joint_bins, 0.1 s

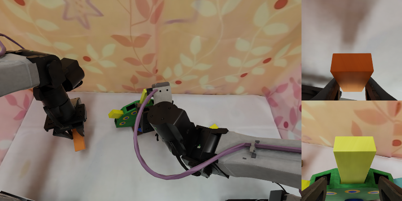R joints 58 93 41 21 27 31, 292 10 153, 80 41 -44, 33 -91 -25, 57. L joints -15 98 65 -74 7 -32, 215 232 102, -29 -5 -96, 30 -95 -5, 28. Camera 53 3 574, 52 -1 -86, -1 -100 0

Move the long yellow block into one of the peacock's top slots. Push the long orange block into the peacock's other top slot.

130 120 124 121 129 129 166 109 121 138 128 108 116 0
